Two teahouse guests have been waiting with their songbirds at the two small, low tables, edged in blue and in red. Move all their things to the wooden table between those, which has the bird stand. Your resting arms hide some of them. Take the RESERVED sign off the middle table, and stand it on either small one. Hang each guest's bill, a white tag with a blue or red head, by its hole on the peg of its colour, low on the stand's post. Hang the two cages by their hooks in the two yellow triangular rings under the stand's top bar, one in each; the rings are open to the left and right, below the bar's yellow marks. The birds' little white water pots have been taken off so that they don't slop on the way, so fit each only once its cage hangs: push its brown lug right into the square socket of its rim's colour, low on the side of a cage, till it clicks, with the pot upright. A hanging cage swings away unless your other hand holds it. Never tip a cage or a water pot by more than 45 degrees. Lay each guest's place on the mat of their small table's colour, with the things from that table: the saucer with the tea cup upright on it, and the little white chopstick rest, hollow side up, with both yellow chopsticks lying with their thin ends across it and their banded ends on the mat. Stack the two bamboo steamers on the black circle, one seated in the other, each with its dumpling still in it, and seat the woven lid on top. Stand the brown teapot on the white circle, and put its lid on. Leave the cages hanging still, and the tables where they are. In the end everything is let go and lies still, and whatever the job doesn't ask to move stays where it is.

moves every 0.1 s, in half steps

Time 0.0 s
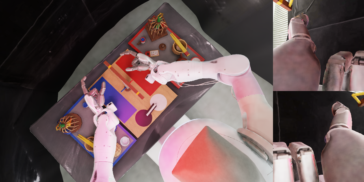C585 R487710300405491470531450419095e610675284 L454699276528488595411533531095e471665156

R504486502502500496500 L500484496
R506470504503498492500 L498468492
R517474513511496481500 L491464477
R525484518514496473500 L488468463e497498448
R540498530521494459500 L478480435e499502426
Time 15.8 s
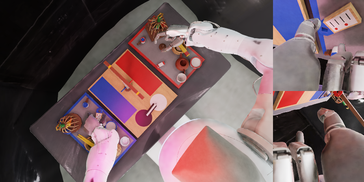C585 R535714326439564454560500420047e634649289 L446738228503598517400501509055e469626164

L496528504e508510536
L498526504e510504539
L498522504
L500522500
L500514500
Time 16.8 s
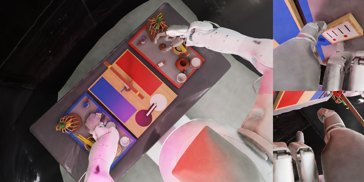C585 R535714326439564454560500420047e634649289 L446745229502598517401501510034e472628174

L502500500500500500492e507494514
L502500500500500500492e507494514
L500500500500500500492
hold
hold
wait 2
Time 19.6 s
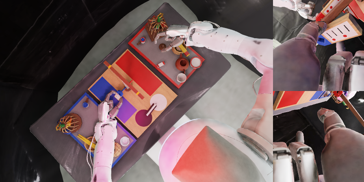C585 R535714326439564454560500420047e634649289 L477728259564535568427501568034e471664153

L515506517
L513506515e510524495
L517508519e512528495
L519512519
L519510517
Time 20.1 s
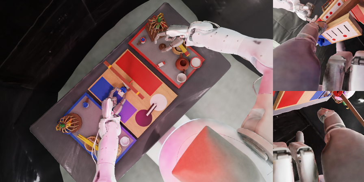C585 R535714326439564454560500420047e634649289 L482730264564534569426501568034e473669154

L513510513
L506508508500500500504
L502504502e507520488
L502502500500500500514e509520483
L500500500500498500505
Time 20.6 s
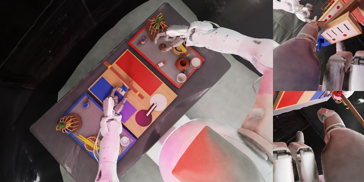C585 R535714326439564454560500420047e634649289 L483731265564534569426501568037e474672154

L500500500500500500513
L498498500500500500513
L500498500500500500507
Le503508492
Le503508492
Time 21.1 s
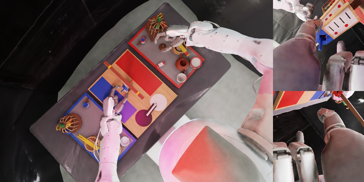C585 R535714326439564454560500420047e634649289 L483730265564534569426500568047e475672153

hold
hold
hold
L485494483
L470488468
L450474445496498502500
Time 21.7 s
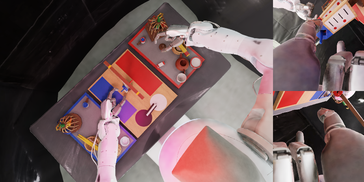C585 R535714326439564454560500420047e634649289 L479729260564535569426501568047e474670148

L443462427492498502500
L453462429486498505500
L474464441482498507500e494454428
L501466458478500507500e498458438
L520470469474500508500
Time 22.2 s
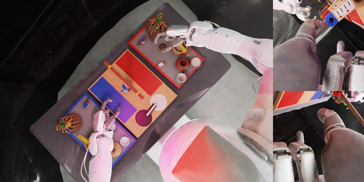C585 R535714326439564454560500420047e634649289 L474719245561549562426508567047e470658132

L551470485469500510500
L576470493461502512500
L590476496459510515493
L594484496459514515493
L585502487465520514490
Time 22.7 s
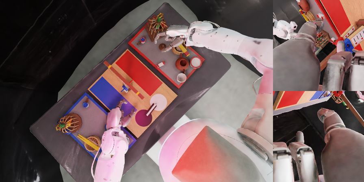C585 R535714326439564454560500420047e634649289 L495714242557574535429524566041e469650130

L573516477473526514493
L579538477479520513491
L591552484483512515495
L594562494485504513500
L590566502487498511500
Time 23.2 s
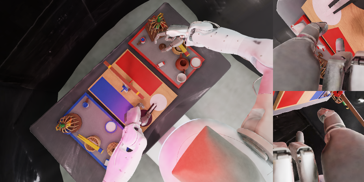C585 R535714326439564454560500420047e634649289 L517727238550586513433528569029e468653142

L564556502492498506500e496488590
L534542504
L512522503
L504506502e499490516
Le499488512
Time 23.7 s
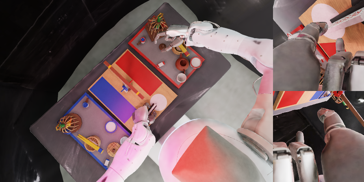C585 R535714326439564454560500420047e634649289 L524734238548587512432528568029e467651155

hold
hold
hold
L502514500
L502528500
L504530500
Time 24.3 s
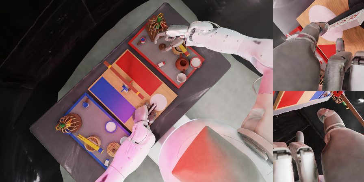C585 R535714326439564454560500420047e634649289 L524738239548587512432528568029e468652157

L504528502498502500500e504494530
L504524502e504488534
L502518504
L502512500
L502504498
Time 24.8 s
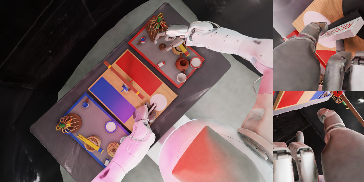C585 R535714326439564454560500420047e634649289 L524743239548587511433528568029e469652162

L502500500500500500483e501482520
L502500500500500500483e501476524
L500498502502500502483
L500500500500500500490
L500500498500500500495
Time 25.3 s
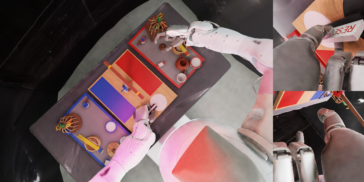C585 R535714326439564454560500420047e634649289 L525743239548587511433528568008e469649164

L500502498500500500495e501490510
L500502500500500500495e501490512
hold
hold
hold
L494482498
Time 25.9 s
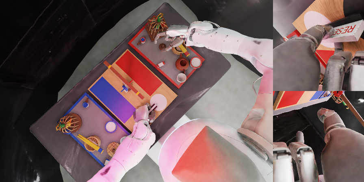C585 R535714326439564454560500420047e634649289 L525742239548587511433528569008e469647165

L488462497
L464460496500492500495
L444466496500488500495e493450476
L409476492500484500495e494448464
L381484491502482502495
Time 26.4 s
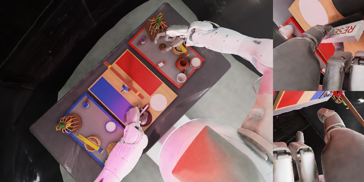C585 R535714326439564454560500420047e634649289 L509734237547587516427528562008e467638157

L369492486500480502495
L367496484500480500495
L367496486500480500495
L367496484500480500495e502488466
L367496486500480500495e502492476
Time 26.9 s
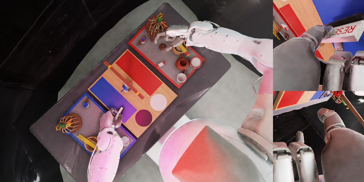C585 R535714326439564454560500420047e634649289 L473733233543587524416528547008e466635144

L367496486500480500495
L377500486500480500495
L385504487500480500495
L417514491500486500495
L447522493500490500495
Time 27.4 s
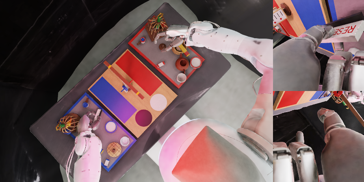C585 R535714326439564454560500420047e634649289 L445734230538587531410527533008e466637143

L476532496
L494540498
L502534500
L502524500
L500512502500500500506
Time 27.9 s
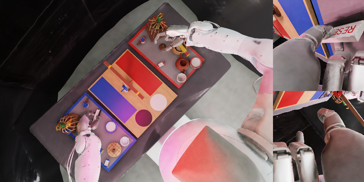C585 R535714326439564454560500420047e634649289 L443742230538587531409528532008e466641146

hold
L500500500500500500514
L500498500500500500505
L500498500500500500512
L500498500500500500511
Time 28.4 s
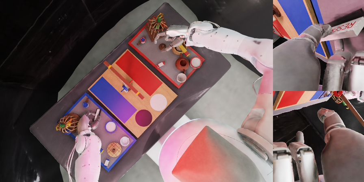C585 R535714326439564454560500420047e634649289 L443742230538587531409528532018e466641147

L500500500500500500506
hold
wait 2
L496478494
L492456493500502500500
L475434484500512504500
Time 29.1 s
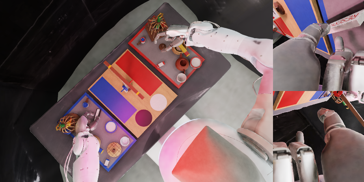C585 R535714326439564454560500420047e634649289 L441735229538587530410527534020e466638143

L466420474500522508500
L456426463503532514500
L451442455503542518500
L455464447503546520512
L460478444503548522512
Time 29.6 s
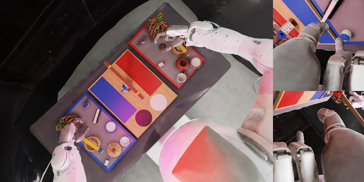C585 R535714326439564454560500420047e634649289 L430721218533592519426513565028e468631135

L481498445503542520522
L499508448505534518517
L522520442503532520529
L538528437503532522522
L538522441500534526528
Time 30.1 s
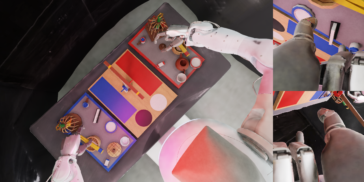C585 R535714326439564454560500420047e634649289 L434725202519597512451499587070e470631126

L533516448496536530520
L515504455494546538518
L503500456491552543510
L496500466490548539505
L492502470490544533500
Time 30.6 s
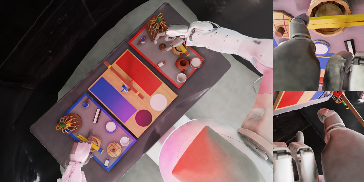C585 R535714326439564454560500420047e634649289 L436726191487599503494497600092e473630117

L493512480493530522500
L493522490497518514500
L498516494496508506500
hold
hold
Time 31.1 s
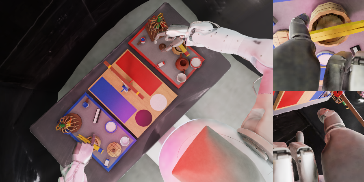C585 R535714326439564454560500420047e634649289 L435729189479598502506500600092e473630118

hold
L498514502
L496528502500498500500
L498532502
L500528502
L500524502
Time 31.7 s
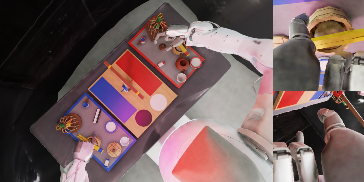C585 R535714326439564454560500420047e634649289 L434736190479598501505500600092e471631123

L500522502
L500514500e493496520
L500504500e497492512
L498498502500500500491
L500500500500500500491
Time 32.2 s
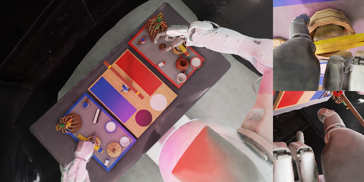C585 R535714326439564454560500420047e634649289 L434738190479598501505500600088e470630126

L500500498500500500482
L500500498500500500487
L500500500500500500493
L500500500500500500493
L500500500502500500493
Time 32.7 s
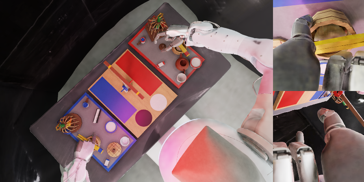C585 R535714326439564454560500420047e634649289 L434738190479598501505500600082e470630126

hold
hold
hold
hold
L502486502500500500460
L504472504
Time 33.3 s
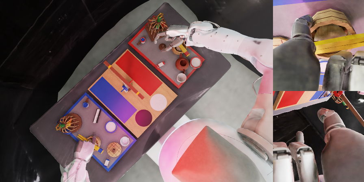C585 R535714326439564454560500420047e634649289 L435736190479598502505499600082e470630125

L521462513
L535458522500502500490
L552464533500504500490
L567472540500504500490
L575480541500504500490e502478506
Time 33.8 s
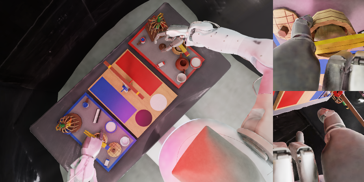C585 R535714326439564454560500420047e634649289 L448728197479598502507500600082e473627120

L577484541500504502490e499476516
L577488543500506502490
L577492541
L579494539500504498490
L581496539500506498490
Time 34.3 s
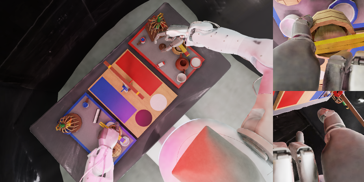C585 R535714326439564454560500420047e634649289 L469725209479598503511499599082e471623126

L581498539
L583498539500506500490
L582502537500506500490
L582504537498506500490
L582506535498506500490
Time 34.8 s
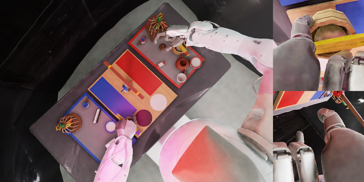C585 R535714326439564454560500420047e634649289 L491725219479598504516499599082e469621141

L584508533500506500490
L578514529500506500490
L572520526498506500490
L553530519498506500490
L537536512
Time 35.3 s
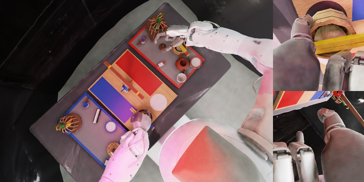C585 R535714326439564454560500420047e634649289 L508730226479598505520500598082e468625158

L518536505
L506534500
L502528500
L502520500
L500510500500502500505
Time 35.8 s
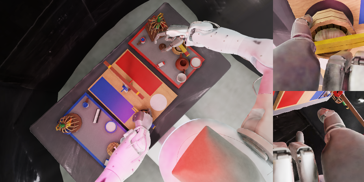C585 R535714326439564454560500420047e634649289 L510737227479598505521500598082e468630163

Le497510490
L502500500500500498514e495510488
L500500498500498498505
L500500498500500500510
L500498500500500500510
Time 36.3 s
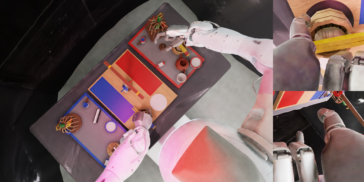C585 R535714326439564454560500420047e634649289 L510737227480598505521499598090e468631161

L500498500500500500506
hold
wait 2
L500480500
L502458498
L494438494500492498500
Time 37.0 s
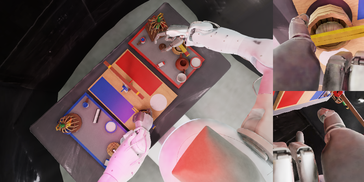C585 R535714326439564454560500420048e634649289 L510731226480598505520499598092e468628157

L485426491500486494500
L473440488500478492500
L465458482499472490500
L450478471499464488500
L438494464499456486500
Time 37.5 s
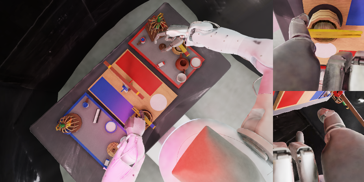C585 R535714326439564454560500420048e634649289 L501720220489599500494499600092e469625138

L429510452501448484492
L422522445503442484492
L424524433507444488485
L427522424511448489489
L432518414517452491484
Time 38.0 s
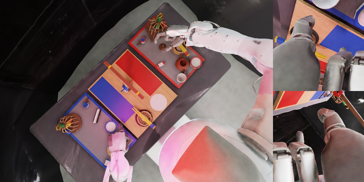C585 R535714326439564454560500420048e634649289 L481725202500600504447497585071e479635109

L436514406520456495489
L444514401518458493483
L445516395518460493488e625530418
L447520393511458489485e589492450
L451524393505458486490
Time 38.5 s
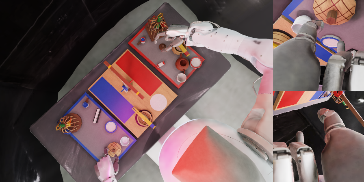C585 R535714326439564454560500420048e634649289 L466730175503598519419491558041e508647083

L456528407501462486500
L461530416497466484500e506470496
L473528446497476488500e476462505
L486530469496486494500
L495516486498494496500
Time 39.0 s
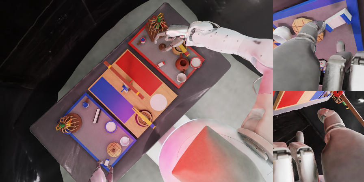C585 R535714326439564454560500420048e634649289 L458737160508598519407501537039e510643082

L500504496e490492503
Le492492502
hold
hold
hold
L500514504
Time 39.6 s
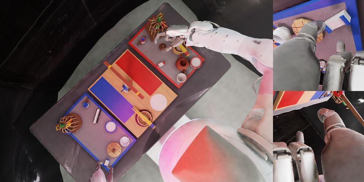C585 R535714326439564454560500420048e634649289 L458738159509598519407501537039e509642082

L498528506500498500500
L498528506
L500524504e459486521
L500522504e457482523
L502522502
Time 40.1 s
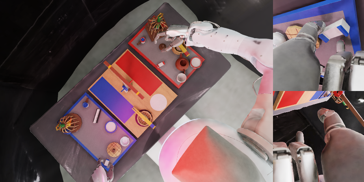C585 R535714326439564454560500420048e634649289 L458744160509598519407501536039e501641086

L500512502
L500504502
L500502500500498500484
L502502500500498500484
L502502500500500500473
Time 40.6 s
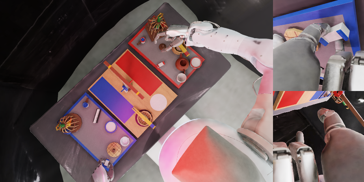C585 R535714326439564454560500420048e634649289 L458746161508598519407501535019e499641087

L500500500500500500480
L500500500500500500486e492492504
L500500500500500500486e492492504
L502500500500500500486
hold
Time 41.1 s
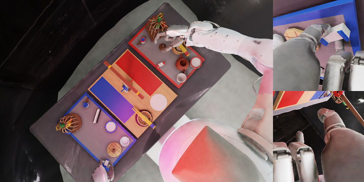C585 R535714326439564454560500420048e634649289 L458746161508598519407501535018e498640088

hold
L499484510
L497468520500502500490
L495462550500506500490
L495462576500506500490
L495464605500508500490
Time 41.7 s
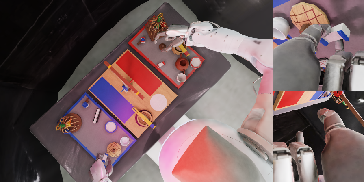C585 R535714326439564454560500420048e634649289 L457737174509598519408501538018e494640091

L494470621500510500490
L494474629500510500490
L496480628500510500490
L498484630500510502490
L500486630500508502490
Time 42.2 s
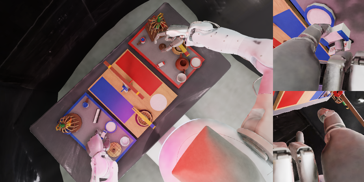C585 R535714326439564454560500420048e634649289 L456732207510598518411501545018e474638116

L508492630
L512498628e465506616
L525508611500496500490e477514610
L536518596500490498490
L536522590500486500490
